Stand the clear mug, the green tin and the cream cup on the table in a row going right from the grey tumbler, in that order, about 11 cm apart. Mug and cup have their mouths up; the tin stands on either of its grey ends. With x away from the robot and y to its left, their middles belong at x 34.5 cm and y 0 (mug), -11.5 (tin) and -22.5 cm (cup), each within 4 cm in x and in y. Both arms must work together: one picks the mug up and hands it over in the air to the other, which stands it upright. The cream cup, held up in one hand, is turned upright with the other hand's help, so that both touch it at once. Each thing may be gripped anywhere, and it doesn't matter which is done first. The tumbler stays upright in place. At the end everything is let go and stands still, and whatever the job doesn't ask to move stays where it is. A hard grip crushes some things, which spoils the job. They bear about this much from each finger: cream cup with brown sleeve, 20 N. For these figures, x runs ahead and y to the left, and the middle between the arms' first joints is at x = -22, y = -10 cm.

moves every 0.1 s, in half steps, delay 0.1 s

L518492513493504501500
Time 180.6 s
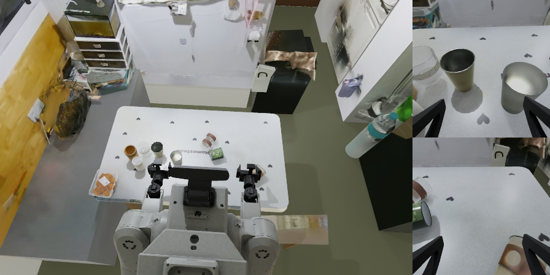C560 R561833393508536593600499491089e543823235 L435834400505537593600501494089e431822241

L533484528487510503500
L552472544486514502500
L553458555487516503500
L541466547487512503500
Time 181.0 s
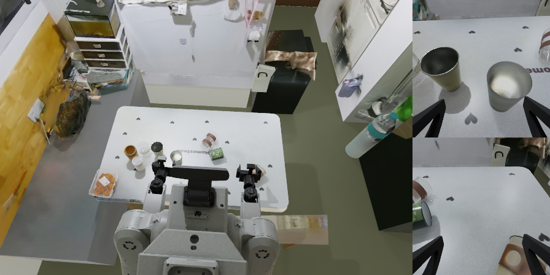C560 R561833393508536593600500491089e543823235 L443833403512547588599499487089e430825248

L541474547487512503500
L546484547485512504500
L550492547482514504500
L543490548482514504500
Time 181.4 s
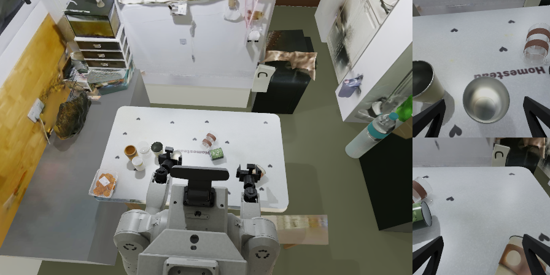C560 R561833393508536593600500491089e543823235 L453831411519557580598498478089e428829263

L521486535492508503500
L520498532488510505500e300466613
L525510535482512509500e300452637
L534508544480514508500e317444661
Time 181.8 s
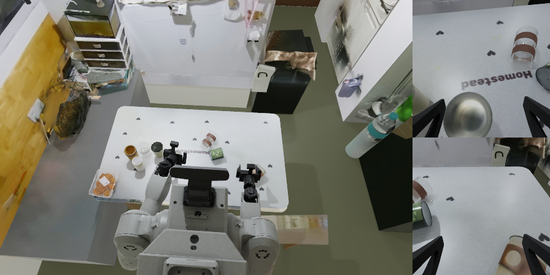C560 R561833393508536593600500491089e543823235 L460829415525560576596494473089e415829276

L541504552478516509500e336436675
L537508556477516511500e359432678
L533512559477516511500e386430673
L530510560479514512500e410430665
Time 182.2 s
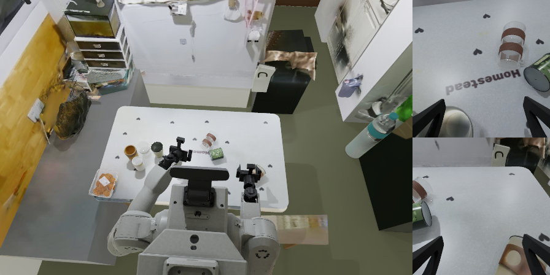C560 R561833393508536593600500491089e543823235 L469830420531567568594491466089e398824294

L532510561479514510500e431430656
L536512563479514510500e449430651
L537512565480514508500e462430647
L538512566480514508500e475430644
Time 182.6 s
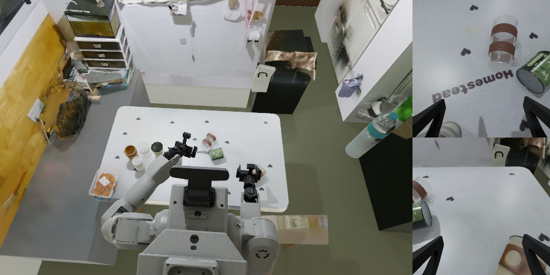C560 R561833393508536593600500491089e543823235 L477833425535574558591489460089e390817312

L540512567479514507500e483428641
L543516571479516507500e495426640
L546520572479516507500e503424640
L548526573479516505500e513420639
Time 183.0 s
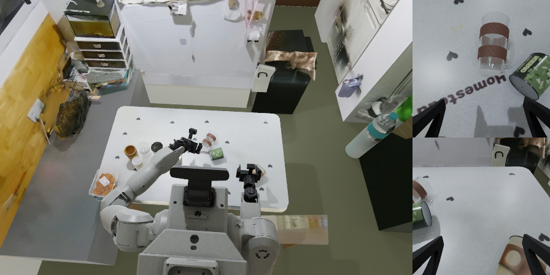C560 R561833393508536593600500491089e543823235 L484837431538580547588486454089e388810329

L549528572479516505500e520422631
L535520564484512505500e513426612
L528516561487510504500e518432598
L523512556489508504500e516438584
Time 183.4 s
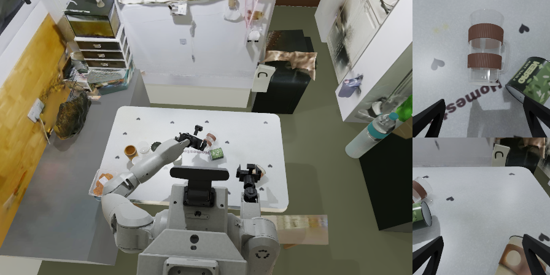C560 R561833393508536593600500491089e543823235 L491843436540585536584482449089e390801343

L521506548492506503500e517448569
L513500540e512456553
L507494530499502502500
L499494520
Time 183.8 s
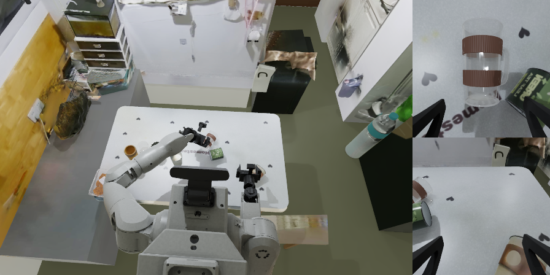C560 R561833393508536593600500491089e543823235 L496846442541587529582479447089e393793354

L500502513498502504500
L504506511e495460533
L504510509496502503500e494450539
L500494522e496448540
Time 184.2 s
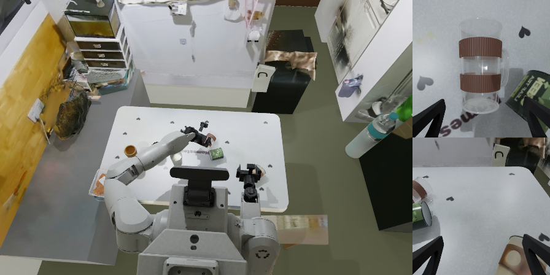C560 R561833393508536593600500491089e543823235 L499849441541588525581478445089e394790358

L491476536
L486480529
L488494510
L487504503
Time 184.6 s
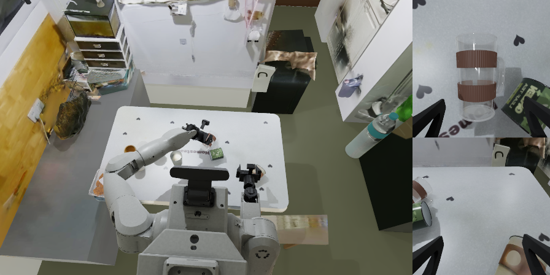C560 R561833393508536593600500491089e543823235 L500846445542587526581478445089e394785363

L487506503
L487502503
L490502502
L493502501
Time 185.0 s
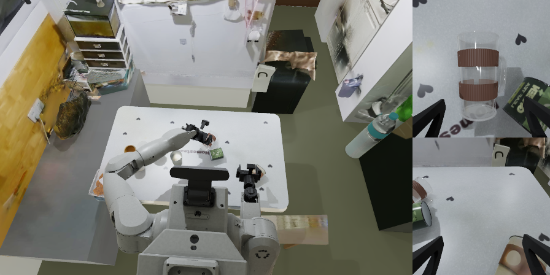C560 R561833393508536593600500491089e543823235 L499846446541587526581478445089e394785363

hold
hold
hold
L506516505
L511530510
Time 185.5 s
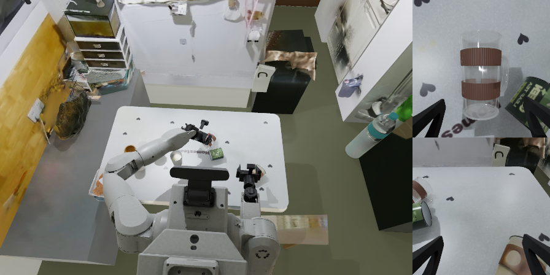C560 R561833393508536593600500491089e543823235 L498847446541588526581479446089e394784363

L517550515e526490520
L531556513e537490525
L532546516
Re516500499 L532524530
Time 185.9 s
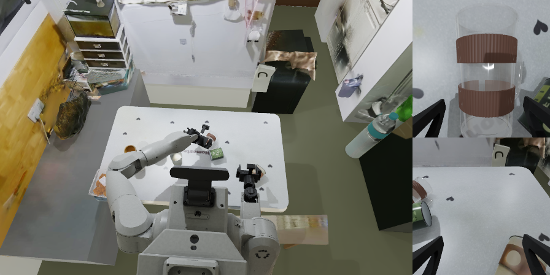C560 R561833393508536593600500491089e543823235 L500860446539589524581479446089e398785365

Re517500497 L525514526
L518514513e521486520
L512508504500500500491e510484516
L506492510500500500491
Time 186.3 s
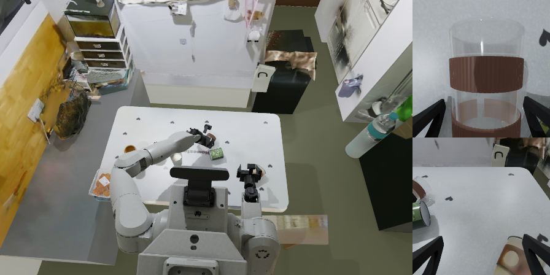C560 R562833393508536593600499491089e546823235 L503865448539588525581479446087e403785367

L506482514502500496482
L506486510501500498482
L505492503501500498482
L504494504502500501482
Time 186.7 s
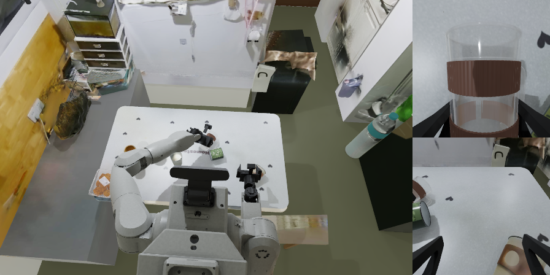C560 R562833393509536593600499491089e545823235 L504864449540588525581478446063e403784368

L503496504500500500491
L503496504500500500491
R487494509498492499500 L498480508501500498491
R471486517496482500500 L493464514
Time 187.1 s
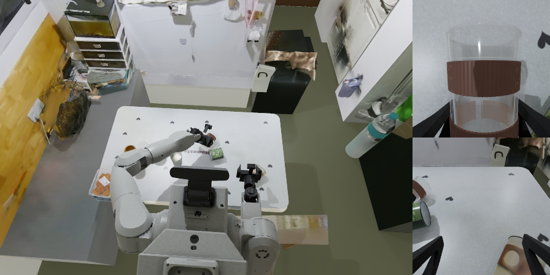C560 R561833393508536593600499492089e547823236 L504864450540588525581479446063e403783368

R453476528494470499500 L479440519505498498490
R448466537496464498500 L472420524512496495490
R443460543496462498500 L453414519522492491490e423460488
R443460543495462497500 L440420508530490488490e406466473
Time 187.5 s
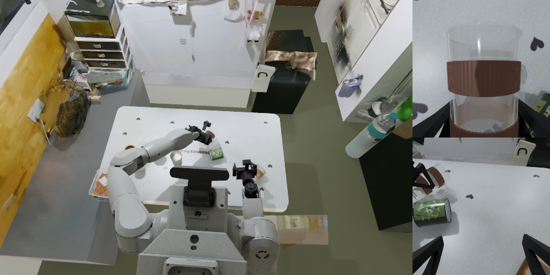C560 R551830398489541590599500512089e556824241 L501854451540586530582481446063e398781367

R443460543495460497500 L432428493533488488490
R443460543495460497500 L430438487535488488490
R447464543496462496500 L444452483536488487490
R445464544495462497500 L458460477536488487490
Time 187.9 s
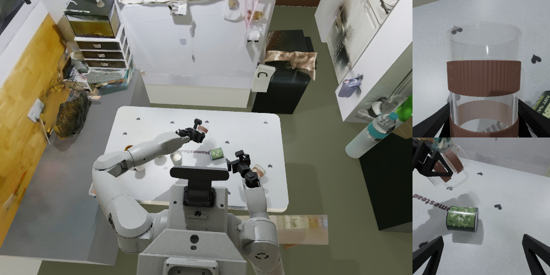C560 R538823405465545582592501539089e570826256 L490841451543573552585487449063e381776360

R445464544495462497500 L465466476536488487490
R448462546495462497500e579482615 L476464472536490487490
R448462546495462497500e577474619 L479462476538490488490
R448462546494460495500 L478462478538488488490e471524450
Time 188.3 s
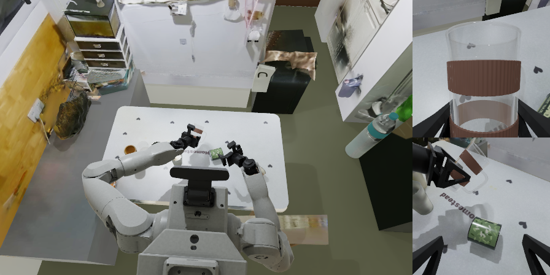C560 R525818411444549567579504562089e583825275 L483835446543554572588492453063e371778351

R445460548494460495500e557462632 L484468474536490487490e481530453
R437456549493456496500e550456641 L487474473536488487490
R434454552492454498500e546446650 L494488468535490488490
R430452555492450498500e537438659 L501482471536490487490
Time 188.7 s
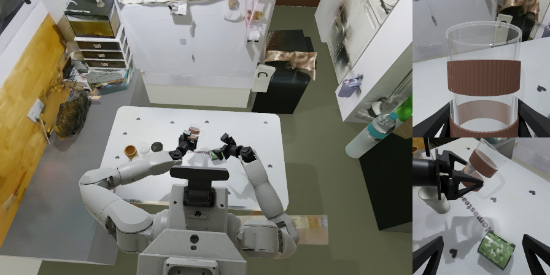C560 R515813417432552551563507577089e591820294 L480829442540531586591496459063e368783343

R432452555493450496500e529432660 L504476475538490486490
R431450557493450496500e521426663 L509476473538490486490
R438452552495456497500e514430646 L523486471538492488490
R449456548495460497500e509434630 L529494470536492487490e544570466
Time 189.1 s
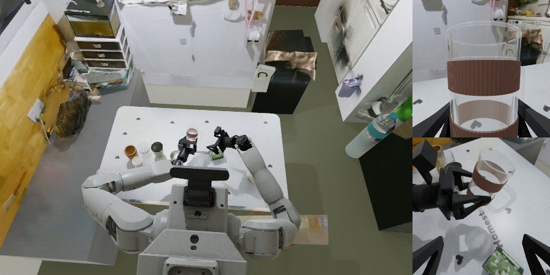C560 R505810421423554534546510588089e595813311 L479826438533504594594499467063e370789338

R467464539496472498500e507446597 L540500469536492487490e559586458
R485472530498484499500e508460564 L546502467539490484490e575594453
R499480520501494498500e511476532 L547518461531490487490e575588453
R507488508 L547522463523494489490
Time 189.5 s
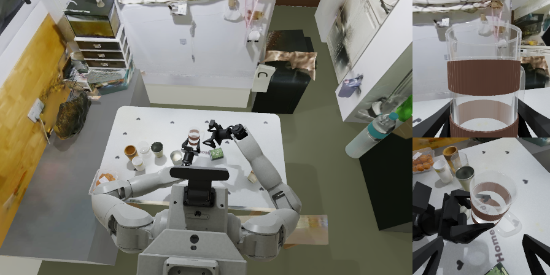C560 R499805427419555521533512594089e596806325 L483824435525478594597500474063e379801333

R504502500 L532512476511500492490
L511496496504500496490e516518486
L496480509e503506490
L494486504
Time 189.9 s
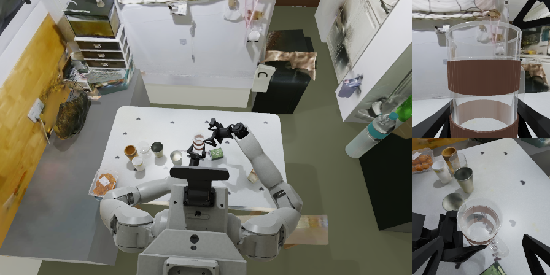C560 R500804427420555522533511594089e596805326 L489827431523471593597497475063e387809329

L504494496
L505496494
L500492500
L498490504
